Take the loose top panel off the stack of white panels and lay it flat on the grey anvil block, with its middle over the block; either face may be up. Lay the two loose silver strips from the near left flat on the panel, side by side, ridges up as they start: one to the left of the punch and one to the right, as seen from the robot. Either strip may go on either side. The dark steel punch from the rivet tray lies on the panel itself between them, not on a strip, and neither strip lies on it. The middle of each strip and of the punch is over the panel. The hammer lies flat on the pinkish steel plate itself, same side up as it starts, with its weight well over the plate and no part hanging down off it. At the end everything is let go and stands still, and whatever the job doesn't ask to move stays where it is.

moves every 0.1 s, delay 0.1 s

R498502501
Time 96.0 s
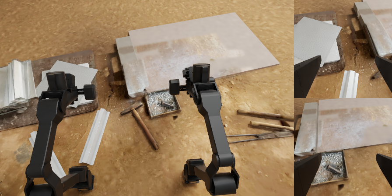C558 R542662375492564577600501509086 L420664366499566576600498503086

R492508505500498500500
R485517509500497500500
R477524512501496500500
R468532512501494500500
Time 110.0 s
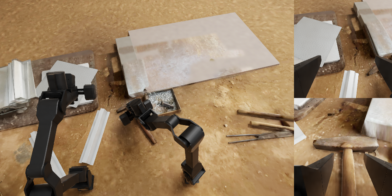C558 R473725373455562564582500558047 L420664366499566576600498503086

R500502501
hold
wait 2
R500503501
R499506501
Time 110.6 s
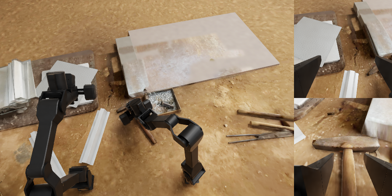C558 R473725374455562564582500558047 L420664366499566576600498503086

R499508501
R499507501
R499506501
R499504500
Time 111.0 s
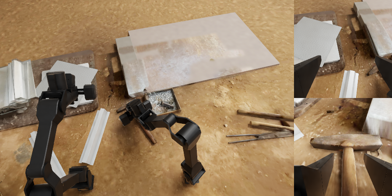C558 R473728374455562564582501558047 L420664366499566576600498503086

R500504500
R499504500
R500505501500499499500
R500505501
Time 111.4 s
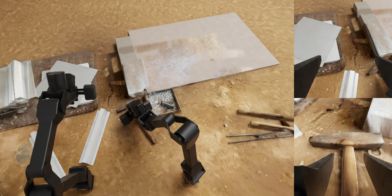C558 R472730375455562563582500558047 L420664366499566576600498503086

R499505501
R499505500
R499504501
R500505500
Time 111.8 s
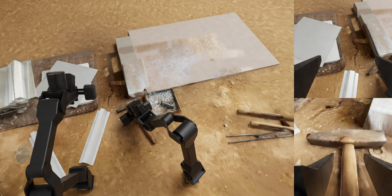C558 R472731375454563563581500558047 L420664366499566576600498503086

R500505500
R500504500
R500503500
R500503499
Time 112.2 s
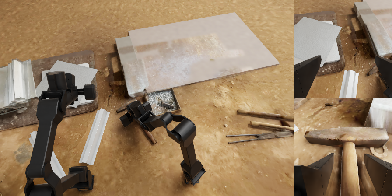C558 R472733375454563563581500558047 L420664366499566576600498503086

R500502500500500500460
R500501500500500500460
R500500500500500500468
R500500500500500500482
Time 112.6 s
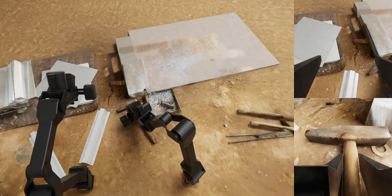C558 R472734375454563563581500559019 L420664366499566576600498503086

R500500500500500500482
R500500500500500500482
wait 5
R499499500
R499497501501500501490
R499495501
R499493501
R499489501
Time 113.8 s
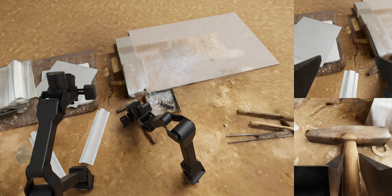C558 R472734375454563563581500559019 L420664366499566576600498503086

R499487502
R498486502
R497485502
R498489502
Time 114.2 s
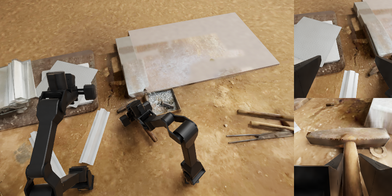C558 R473731374455564562581500559019 L420664366499566576600498502086

R498492502
R498495502
R498495502
R498495502
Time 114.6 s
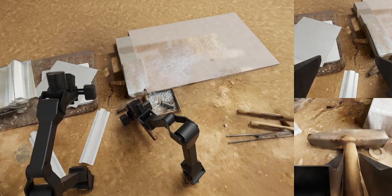C558 R473730374455564562581500559018 L420664366499566576600498502086

R498495502
R499496502
R499497501
hold
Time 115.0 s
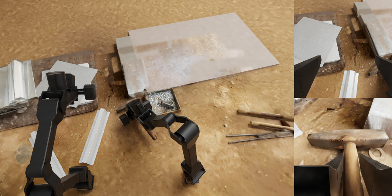C558 R472729375454563563581500559018 L420664366499566576600498502086

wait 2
R500496500
R500495499
R500489500
R500486501
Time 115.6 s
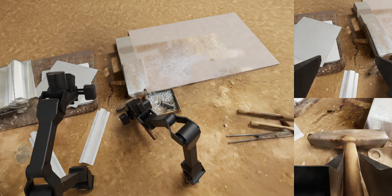C558 R472727375454563563581500559018 L420664366499566576600498502086

R500480501
R500476501
R502473503
R503470505
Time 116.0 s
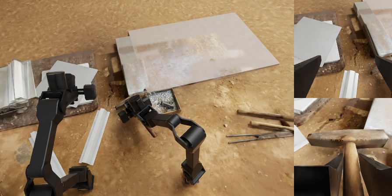C558 R472719375454563563581500559018 L420664366499566576600498502086

R502482503
R500494501
hold
hold
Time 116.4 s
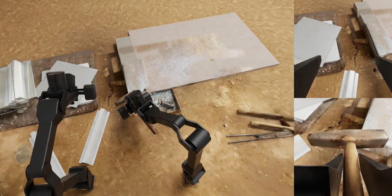C558 R473713377454563563581501559018 L420664366499566576600498502086

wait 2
R500500503
R502499511500502500490
R503497522500504501490
R506495534501505501490
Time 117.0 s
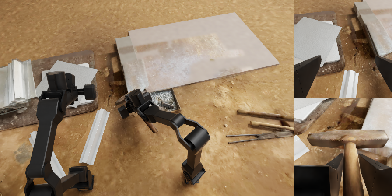C558 R473713379455563563582501558018 L420664366499566576600498502086

R509493545501507501490
R513494554501508500490
R519495561502509500490
R525496565502509501490
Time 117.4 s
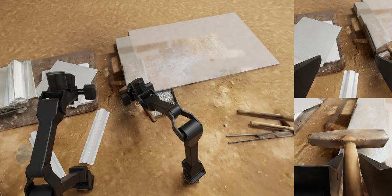C558 R477712398461562568587501549018 L420664366499566576600498502086

R533497568502510501490
R541499569502511501490
R548501569502511501490
R554503566502511501490
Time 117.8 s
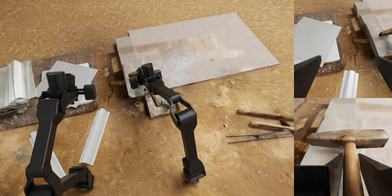C558 R492712425471560575593501536018 L420664366499566576600498502086

R559504561502511500490
R561506554503511500490
R562507547503511500490
R561507539502509500490
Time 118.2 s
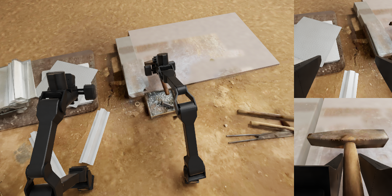C558 R516716449483558580598500520018 L420664366499566576600498502086

R557507532501508500490
R550507525502507500490
R542505519502506500490
R530504512501504500490
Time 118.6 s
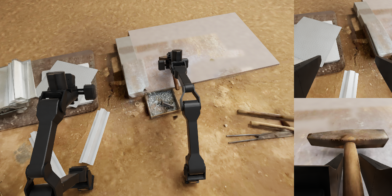C558 R539720461493557582600500509018 L420664366499566576600498502086

R518501507
R506498503
R500497501
R498498500
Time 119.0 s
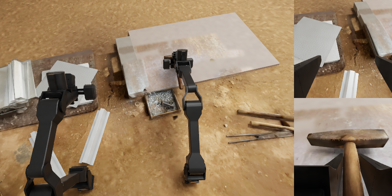C558 R545722463495556582600500506018 L420664366499566576600498502086

R499498500
R499497500
R499496501
R500498501
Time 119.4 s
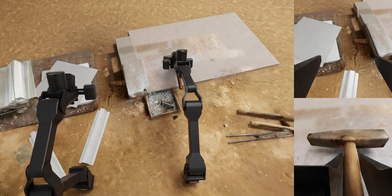C558 R545722463495556582600500506018 L420664366499566576600498502086

hold
hold
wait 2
R500507500
R500512500
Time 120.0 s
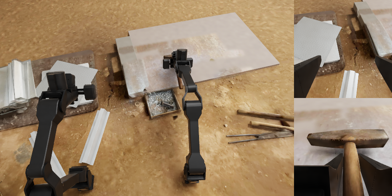C558 R545721463495556583600500506018 L420664366499566576600498502086

R500512500
R500513500
R500513500
R500508500
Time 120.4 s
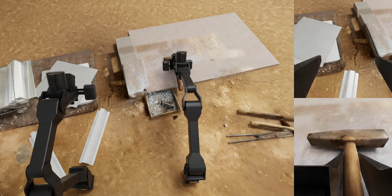C558 R545726463495556583600500506018 L420664366499566576600498502086

R501507500
R500506501
R499508500
R500509499
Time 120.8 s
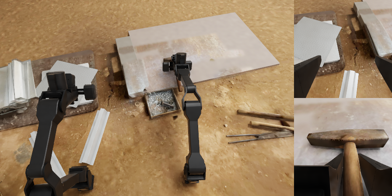C558 R545728463494555583600500506018 L420664366499566576600498502086

R501510498498501500525
R500509497497500500525
R499507498498500500523
R499506498
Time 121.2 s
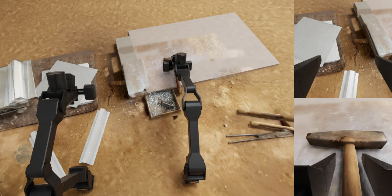C558 R545727463495555584600500506042 L420664366499566576600498502086

R500507492497500499500
R501507486495500499500
R501507486495500500500
R501508486496500500500
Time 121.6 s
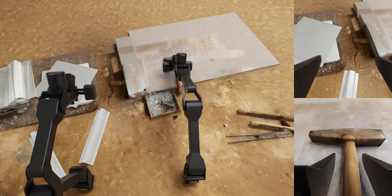C558 R545727461495556582600500506042 L420664366499566576600498502086

R500509484
R501510483
R500509485
R501509486497500500500
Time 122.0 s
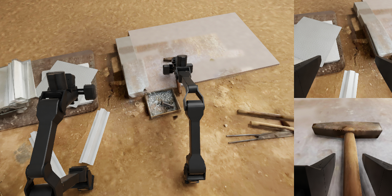C558 R545727455495557582600500507042 L420664366499566576600498502086

R501508487497500500500
R501509488497500500500
R500509490
R501509490
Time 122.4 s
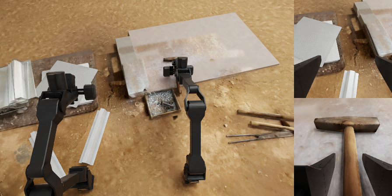C558 R545727451495558581600500506042 L420664366499566576600498502086

R501508493
R501508493
R500508493
R500509492
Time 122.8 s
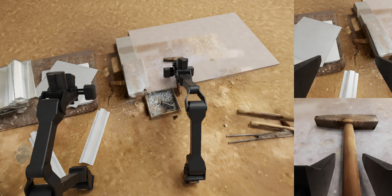C558 R546727449495558581600500506042 L420664366499566576600498502086

R500508493
R500508493
R500507493
R500507493
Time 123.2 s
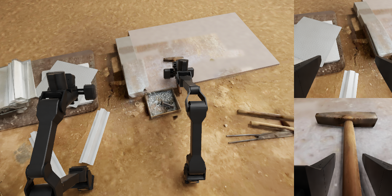C558 R546727447495558581600500506042 L420664366499566576600498502086

R500508493
R501509493
R501508494
R500508494
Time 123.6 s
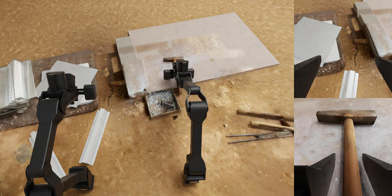C558 R546727445495558581600500506042 L420664366499566576600498502086

R500508493
R500508493
R500507495
R500507497
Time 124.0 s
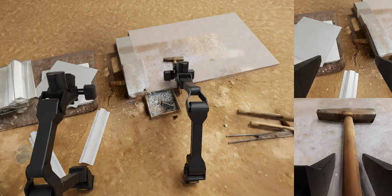C558 R546728444495558581600500506042 L420664366499566576600498502086

R500508498
R500508498
R500507498
R500505498
R500504498
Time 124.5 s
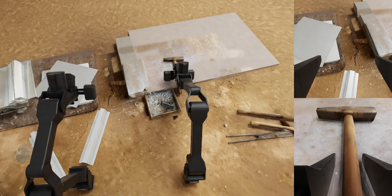C558 R546728443495559581600500506042 L420664366499566576600498502086

hold
hold
hold
hold
R500500500499500500460
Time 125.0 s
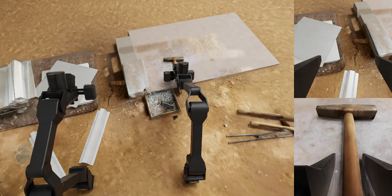C558 R546729443495560580600500506042 L420664366499566576600498502086

R501499500499500500460
R501499501500500500473
R500500501500500500481
R500499504500500500481
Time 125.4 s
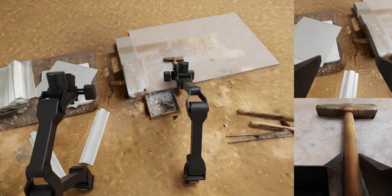C558 R546729443495560580600500506020 L420664366499566576600498502086

R500499508500500500481
R499499512
R499499514
R500498515
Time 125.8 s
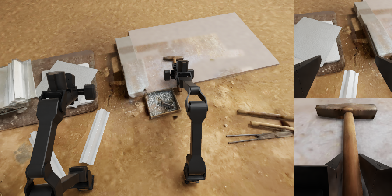C558 R546729446495560580600500506020 L420664366499566576600498502086

R499498515
R499498516501500500490
R500499512
R499498512
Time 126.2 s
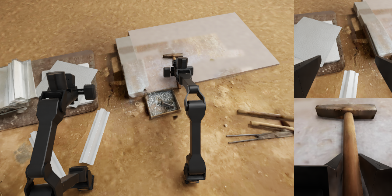C558 R546729452495560580600500507020 L420664366499566576600498502086

R499499514
R500498516
R499498515501500500490
R499498515
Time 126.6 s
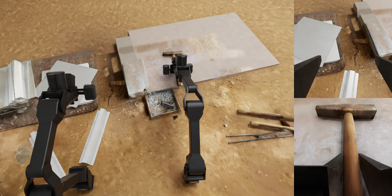C558 R545729457495560580600500507020 L420664366499566576600498502086

R499499512
R500499508
R500499506
R500500504501500500525
